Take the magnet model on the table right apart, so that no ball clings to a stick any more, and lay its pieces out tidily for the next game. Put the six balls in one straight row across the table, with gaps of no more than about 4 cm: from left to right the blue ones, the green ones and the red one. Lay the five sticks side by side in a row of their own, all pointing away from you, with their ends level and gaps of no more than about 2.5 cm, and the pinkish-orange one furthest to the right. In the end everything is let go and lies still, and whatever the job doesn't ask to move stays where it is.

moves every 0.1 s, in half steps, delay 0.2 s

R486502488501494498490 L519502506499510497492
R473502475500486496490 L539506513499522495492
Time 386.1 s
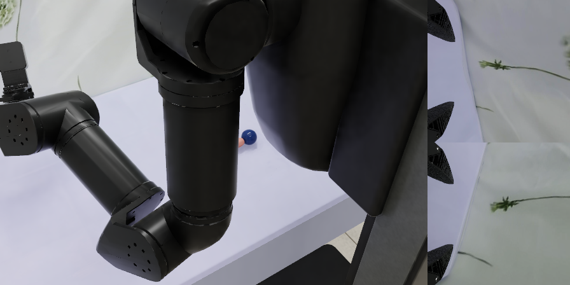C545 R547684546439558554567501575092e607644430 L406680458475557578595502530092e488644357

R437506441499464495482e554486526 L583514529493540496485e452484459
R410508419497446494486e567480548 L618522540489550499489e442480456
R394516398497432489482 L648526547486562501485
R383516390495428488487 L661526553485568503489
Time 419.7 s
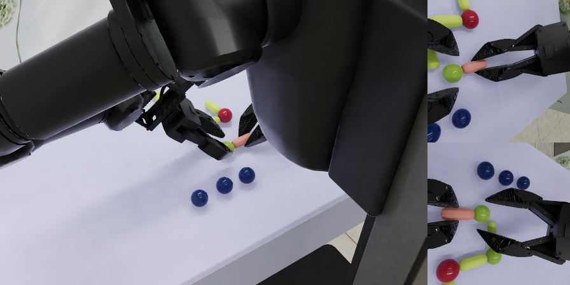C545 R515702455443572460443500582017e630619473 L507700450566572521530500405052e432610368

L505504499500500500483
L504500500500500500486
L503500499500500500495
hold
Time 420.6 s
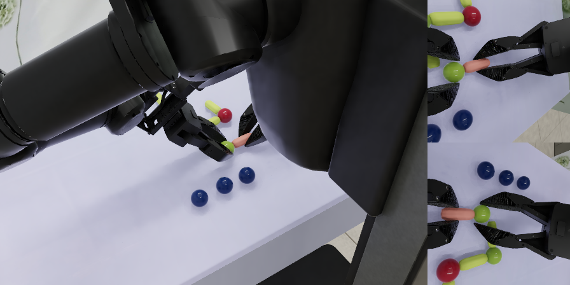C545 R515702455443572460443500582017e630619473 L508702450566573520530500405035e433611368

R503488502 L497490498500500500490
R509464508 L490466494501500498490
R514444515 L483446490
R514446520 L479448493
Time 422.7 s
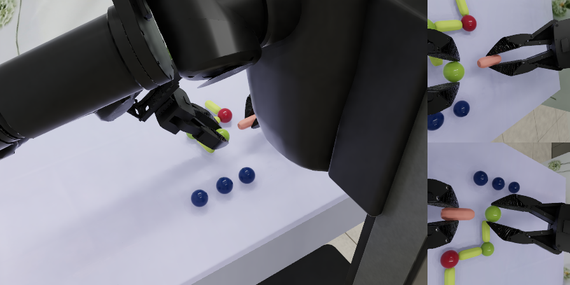C545 R518691458443572461444500583017e635613475 L505691447566572521530500405034e430605364

R460498562500564500490 L593502466501518498490
R451496573499576502490 L608506460500522496490
R448494579498582503490 L603516460499520497490
R448494583498584503490 L575528469499514497490
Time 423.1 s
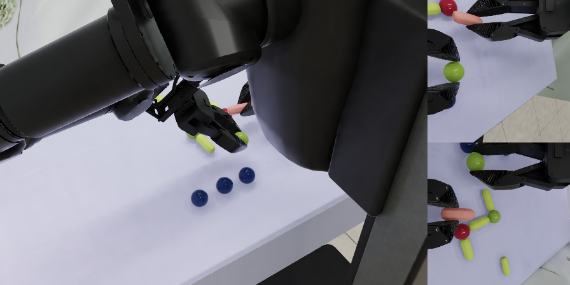C545 R512691471434573485477499597017e634617470 L517690444568572516522501402034e431608367

R448496583498584503490e415608391 L551534476499508497490
R447498585496586502490e382606375 L519544488
R448500583496588502490 L511542493e519526499
R452506576496580502490 L505534496e515522497
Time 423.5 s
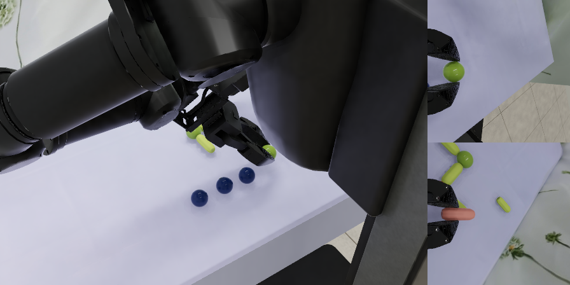C545 R502691490437572527537498593017e621633455 L529695439570571510514501401034e435613371

R458518566496570502490 L505522496
R473532544496548502490 L504512500500502500522
R480538523497528501490e461500501 L503506499500502500522
R497544510498512499490e498498524 L504502498500500500518
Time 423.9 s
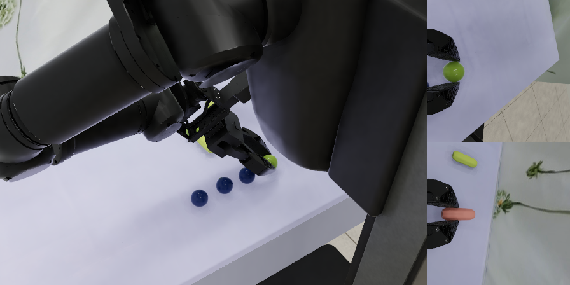C545 R494692506458572555579500561017e596645437 L530701439570571510514500401035e437616371

R497544501 L504502498500500500507
R502536497 L502502497
R499524495 L502502497
R499512497501500498514e514496531 L502502497
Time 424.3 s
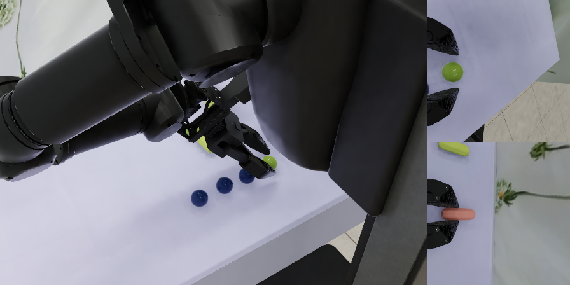C545 R492700508463572558585501553017e593644438 L530701439570571510513500401054e437617371

R499506497501500498510e517494539 L502504497
R502502501501498498507 L502504497
R498500496 L502502497
L504502498
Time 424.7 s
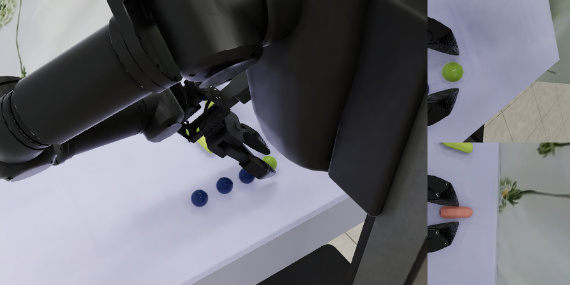C545 R493703508463572558585500553025e595644442 L530701439570571510513500401054e437617371

L504502498
L502502497
L502502497
L504502498
L504502498
L502502497
L502502497
L504502498
L504502498
L502502497
L502502497
L504502498
L504502498
L502502497
L502502497
L504502498
L504502498
L502502497
L502502497
L504502498
L504502498
L502502497
R500476500 L502480497
R500452500 L502456497
R498436503502496501500 L498442503500504500500
R500436500502494501500e513492533 L493442508502506501500
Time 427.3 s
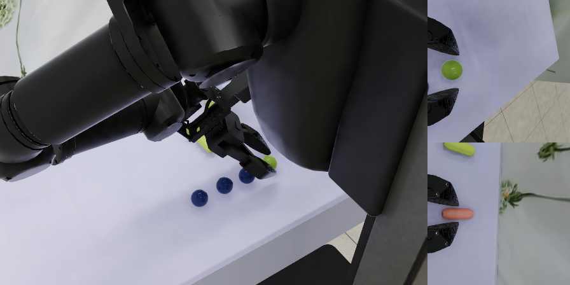C545 R493700507463573557584500554026e596644443 L530699438570571509513500401054e437616371

R504460484502472501500e549484556 L471466518502524504495
R506486469502448501500 L452488523501540505495
R515502449503428499500 L424504540503556511490
R515498437503414499500 L414504541502570513493
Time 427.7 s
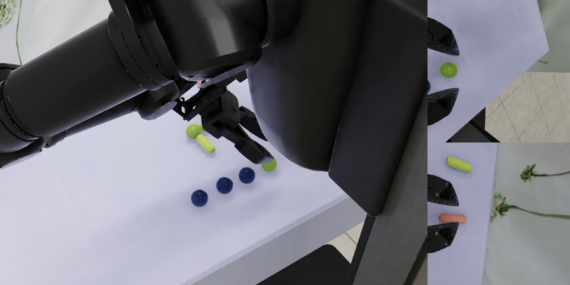C545 R492691503454573551575501566026e601641451 L527690439570571500500499400052e434612375

R521500434504408498505 L406504552506572513489
R521498438505408499505 L407506555507572511492e548502610
R521500436504408498505 L413508547507568511489e558504604
R521502434504408498500e505440565 L424504549507560508493
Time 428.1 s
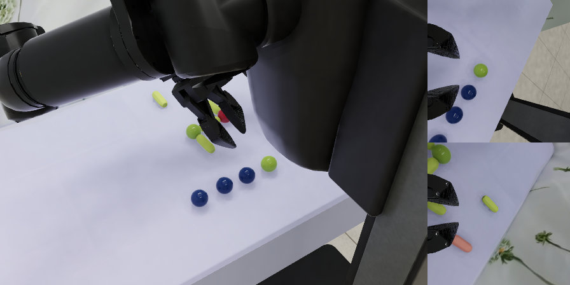C545 R494690489432572514522502597027e617629469 L510690445557576469451500413041e438609393

R519504442504414498500e487460548 L445502536505542507495
R520508445504422498500 L467504525504526505500
R514506467503446499500 L486504508502512501500
R508506482501466498500 L495502504e503480520
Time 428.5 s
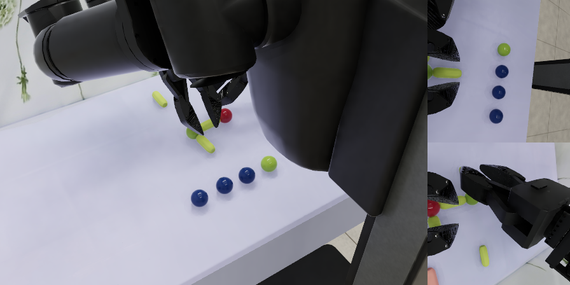C545 R497690474437572471459500591031e618618481 L497690452538580454422500437033e448609410

R504504493501484498500 Le498482512
L495502497
hold
hold
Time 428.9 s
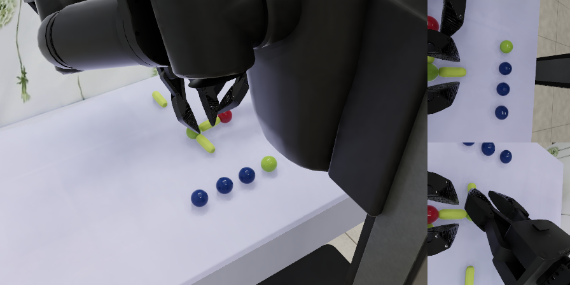C545 R498690470445572459440500580031e615616485 L495691453536581453421501439033e449607414

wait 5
R498514496 L504514498
R494528494 L507528492
R492544491 L510546487
R494554490 L510558487
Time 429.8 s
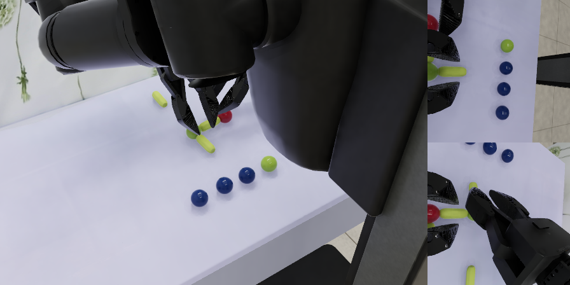C545 R498692470445573459440499580031e614616485 L495692453536581454421500439033e450608414

R498546492 L507546492
R501532494 L505530496
R499516497500500500484 L503514499500498500482
R499508497500498500484 L504508498500498500482
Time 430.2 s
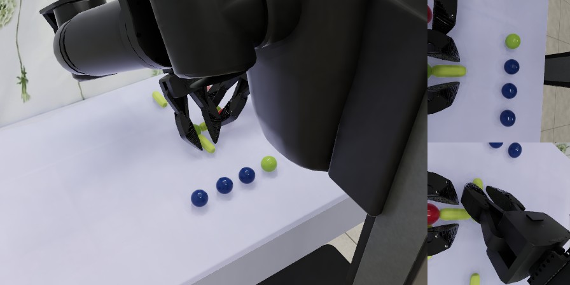C545 R497700469445573459440500580031e611619483 L497701451536581453420500440033e454611415

R499502497500500500481 L501502498500500500480
R499500497498500499489 L499500497498500499489
R498498499500500500492 L498500496498500499492
R498498499500500500492 L494500494500500500492
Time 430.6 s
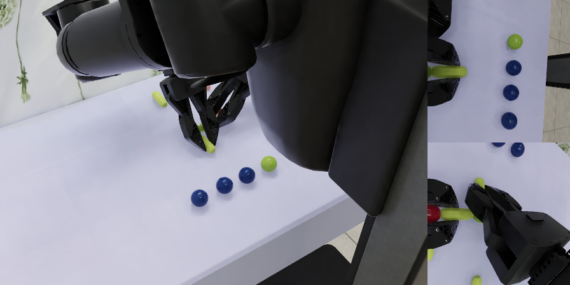C545 R497702469445573458439500579018e611620482 L497703451536581454421500439017e455612415

R498500499500500500492 L485500487500500500492
L477498480
L474492481
L479488484
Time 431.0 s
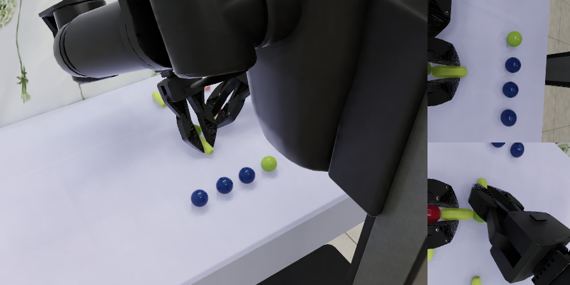C545 R497702468446573458439500579017e611620482 L495703449536581453421500439017e454612414

L486464492
L491442495
L496442500
L498454503e472466496
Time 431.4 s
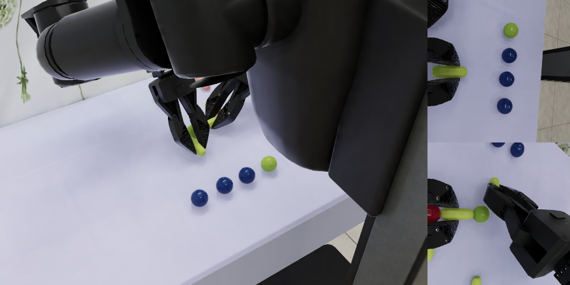C545 R497702469446573458439500579017e610620482 L492698446536580453421500439017e448610410

L501474503e486476504
L497490501
hold
hold
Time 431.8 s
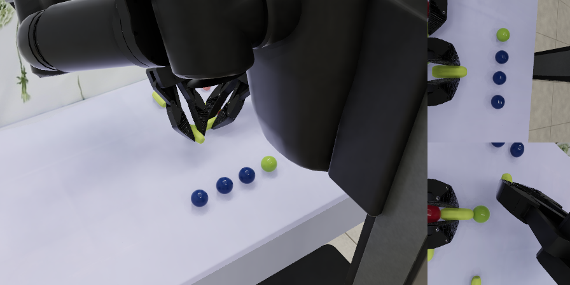C545 R497702468446573458439500579017e610620482 L491691446536581453421500439017e443605408

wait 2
L496500507498490499490
L493500512498478499490
L482500524497452498490
L477498533495432493490
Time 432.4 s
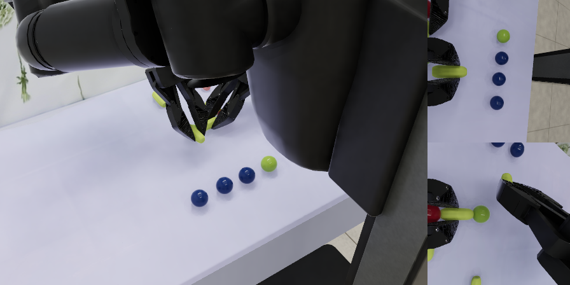C545 R497702468446573458439500579017e610620482 L491691447539580455424500435017e442604407

L467500538494418490490
L465500542496412491490
L463500541498410492490
L466498540499410493490
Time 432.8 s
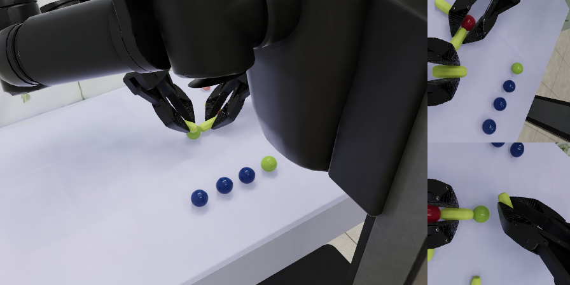C545 R497702468446573458439500579018e610620482 L486691455560577478465500406017e435603395

L467498538499410493490e479502396
L469496538500412496490e488506404
L470496540500410496490
L471494539501412498490
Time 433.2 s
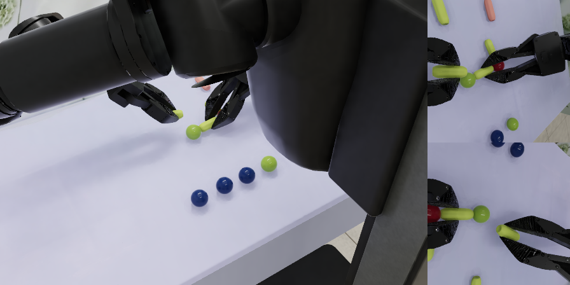C545 R497702468446573458439500579018e610620482 L478691466564574521532500405017e429602376

L469496538500412500490
L473494540497412501490
L473496540496414500490
L475494543496414500490e539568513
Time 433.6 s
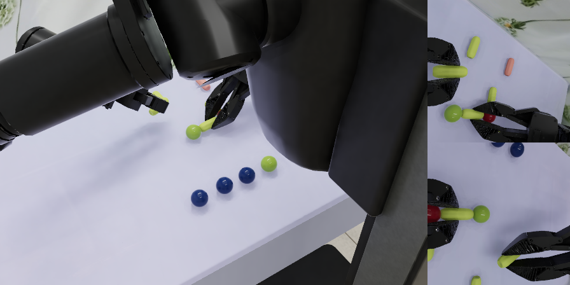C545 R497702468446573458439500579018e610620482 L470691475536574557584500446017e429604365

L474496545494412499490e556586527
L477494549493410496490
L479504545494418494490
L481514542495426493490
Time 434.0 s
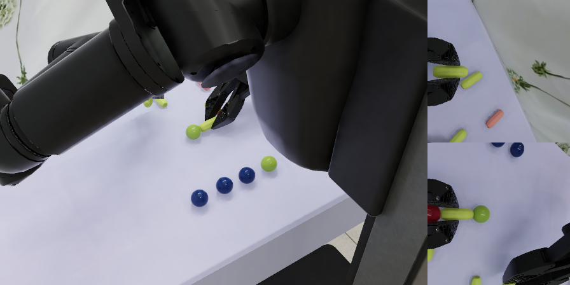C545 R497702468446573458439500579018e610620482 L461691483493578563600502509017e437616369

L490530526494450494490
L496538519498470496490
L496544507499486497490e536526509
L502546501e528520500
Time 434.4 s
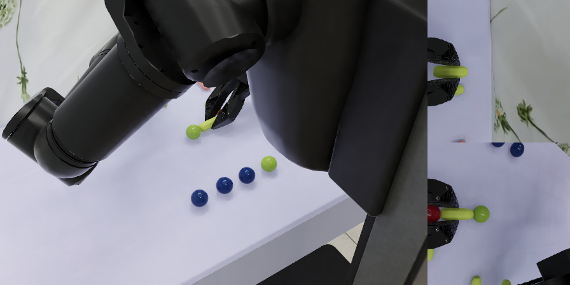C545 R497702468446573458439500579018e610620482 L457694489469580551586500551017e449628378

L502536497
L501524498
L502514501500500500514
L504508500500500500510
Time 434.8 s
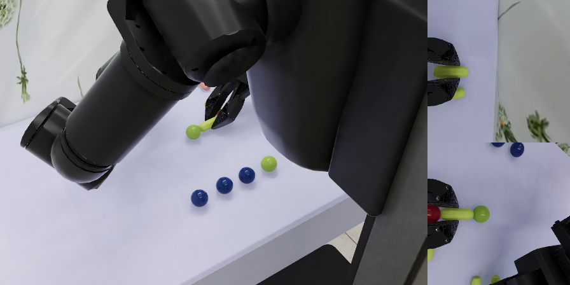C545 R497702468446573458439500579018e610620482 L457701490468581550584500554017e453631379

L503502502500500500507
L502502501
hold
hold
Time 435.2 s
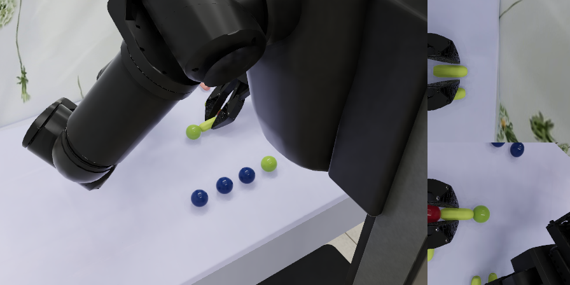C545 R497702468446573458439500579018e610620482 L457703490468581550584500554026e454631379

L502478501
L502454501
L502434501503502499500
L500432500503506499500
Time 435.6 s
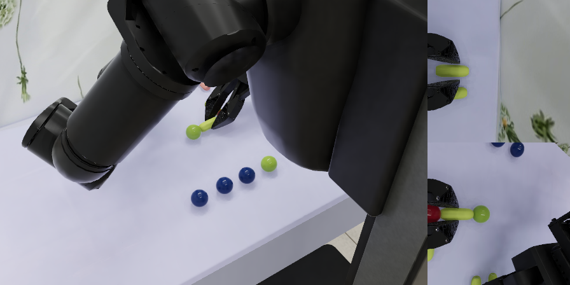C545 R497702468446573458439500579018e610620482 L458701489468581549584501554026e453631379

L520460481503524502510
L535482467507540504510
L555502439507558504513
L570504425505570503508
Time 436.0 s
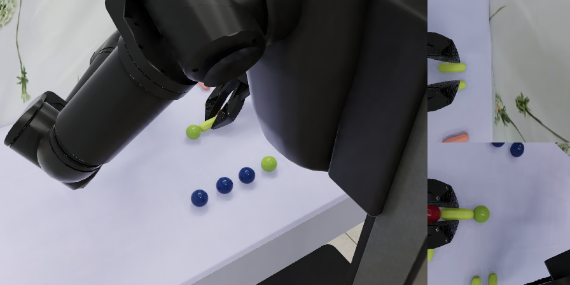C545 R497702468446573458439500579018e610620482 L461690488474580555590499543030e448627375

L572504419505574503511e456450420
L572502422508574502508e463448428
L569504424507568499511
L564504428505564499508
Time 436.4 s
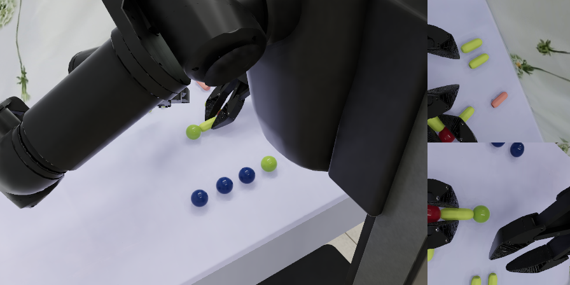C545 R497702468446573458439500579018e610620482 L475690475504575565600500494043e439618362

L544502447504544498505
L525500468503526499500
L512500486502512501500
L505498496
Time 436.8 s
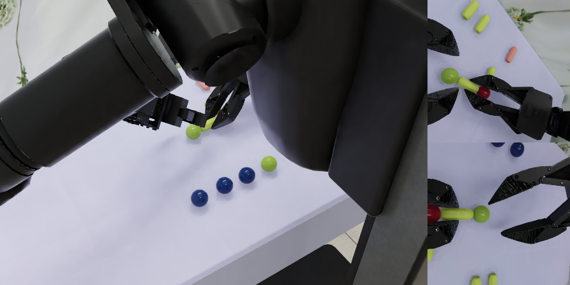C545 R497702468446573458439500579018e610620482 L487691463530573562590500457052e434610353

hold
hold
hold
L501512505
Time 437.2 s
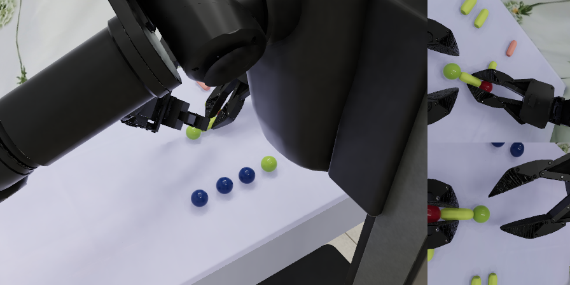C545 R497702468446573458439500579018e610620482 L488691462532573561589500454052e434609353

L504526509
L509544508
L511554504
L510546499
L508532498
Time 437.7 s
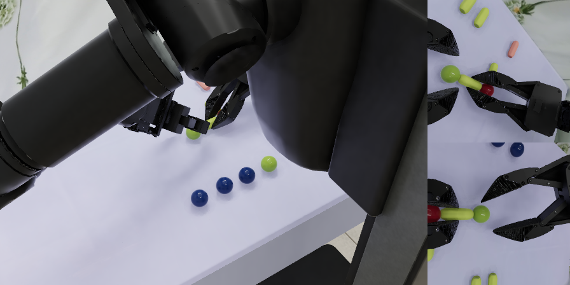C545 R497702468446573458439500579018e610620482 L488696464531572562589501454052e435612354

L504516500499500497483
L505508499499500497483
L503502499500500500474
L504502498500500500483
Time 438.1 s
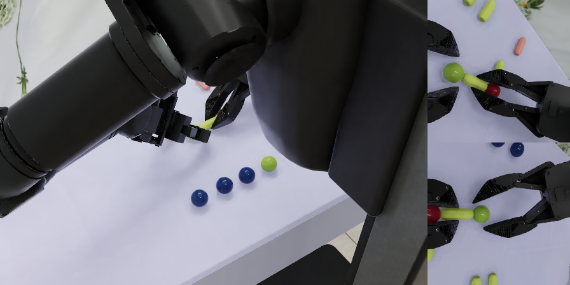C545 R497702468446573458439500579018e610620482 L488701464531572561589500454044e437615355

L503496499500500500489
L503490499498500499490
L503466499499500497490
L501444503
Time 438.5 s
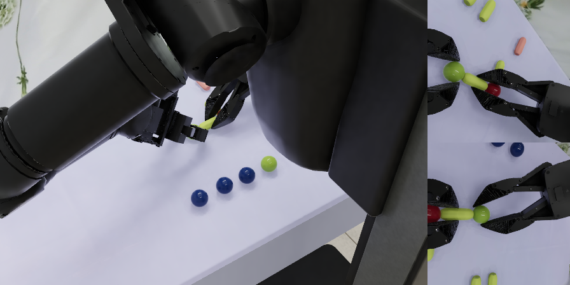C545 R497702469445573458439500579018e610620482 L489701463531573561589500454034e437614355

L498442508
L496454507
L498476503
L498488503
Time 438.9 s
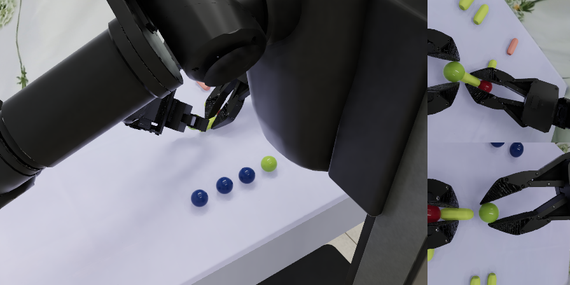C545 R497702468445573458439500579018e610620482 L489693463532573561589499454034e435611354

hold
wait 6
L519500495500510500490
L539500488500520500490
L589502470500544500490
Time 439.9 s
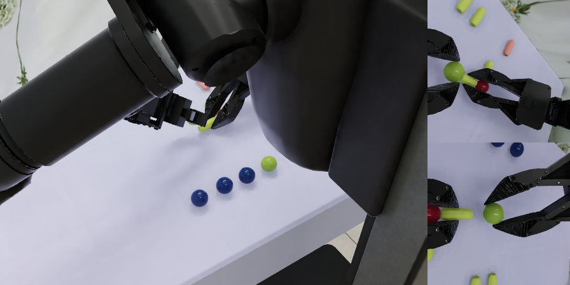C545 R497702468445573458439500579018e610620482 L489690463533572561588500453034e434611355

L630502457501564498490
L659500448501578498490
L667500445501582498490
L660506449500576496490e531542582
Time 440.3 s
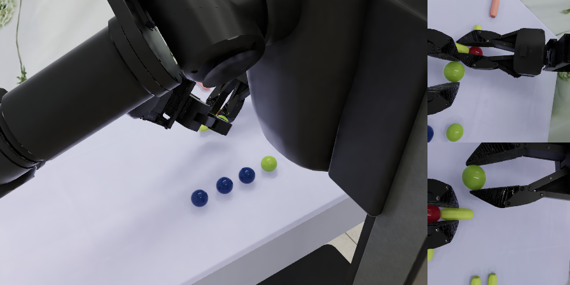C545 R497702468445573458439500579018e610620482 L508691457551572546567500426034e435612360

L645514451500572496490e541544586
L599528467499548497490
L561536482500528500490
L523544488499512502490
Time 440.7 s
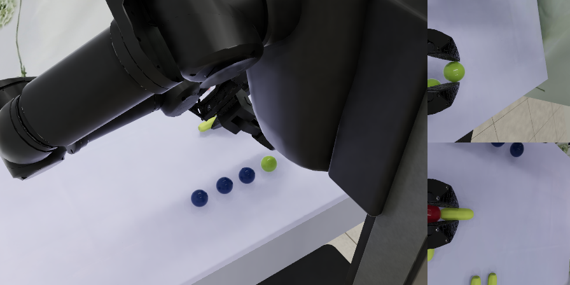C545 R497702468445573458439500579018e610620482 L537692447569571515522500402034e440619374

L511540493
L503534495
L506526494
L506514494500502500522
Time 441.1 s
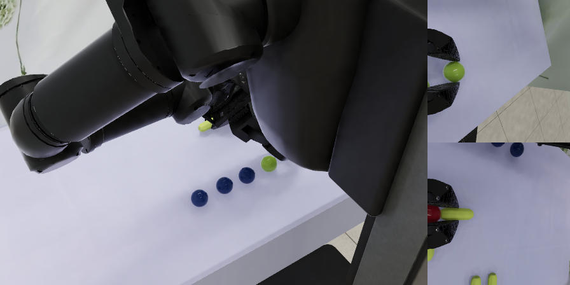C545 R497702468445573458439500579018e610620482 L541699446570571510514500401034e443622379

L505508496500502500522
L505502496498502499518
L505502496498500499507
L505502496
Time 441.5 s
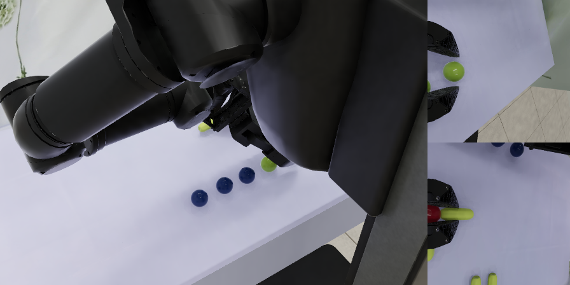C545 R497702468445573458439500579018e610620482 L541701446569571509513500401050e444623380

L504502498
L505500496
L505500496
L504500498
L504502498
L504502498
L504502498
L504502498
L504502498
L504500498
L504500498
L504500498
L504500498
L504500498
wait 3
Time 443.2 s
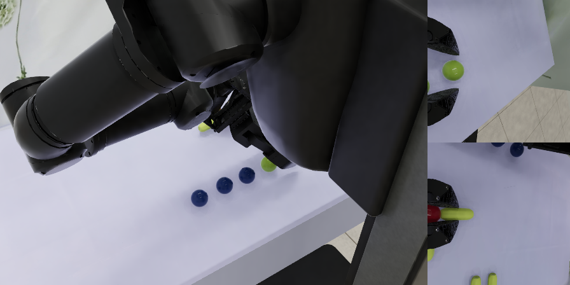C545 R497702468445573458439500579018e610620482 L542702446570571509514499401054e444623380

R500498500500500500514
R500498500500500500513
R500476500499500502511 L500478500
R498452499 L500456500
R498440503500504500500 L492442507
